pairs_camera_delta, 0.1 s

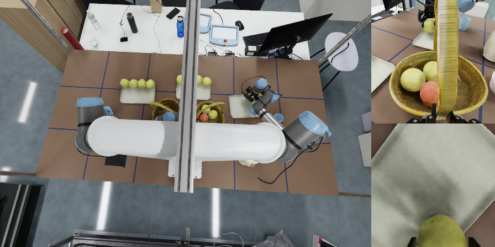R 572 -234 1683, 10 17 98, -69 -69 20, 86. L 89 -40 1535, 68 1 73, 35 87 -34, 22. Camera 1587, 0 -29 -96

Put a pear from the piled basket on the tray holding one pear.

R: position x=-8 y=-5 z=-44 rotation rx=-0.1 ry=+0.1 rz=+0.0 grip=+1 | L: grip=-22
